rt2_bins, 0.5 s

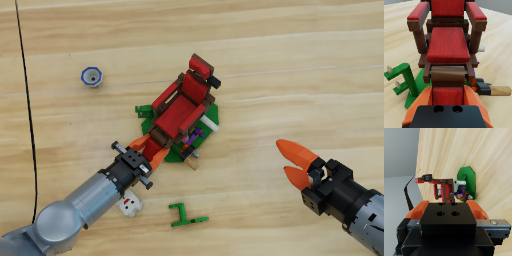R 236 -151 244, 69 49 -54, -44 -31 -84, 63. L 318 59 87, 64 -66 -40, -71 -70 0, 36. Camera 138 1 756, 30 -2 -95, -8 -100 0

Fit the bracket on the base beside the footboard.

0 127 130 125 121 126 133 76 122 134 132 128 128 128 120
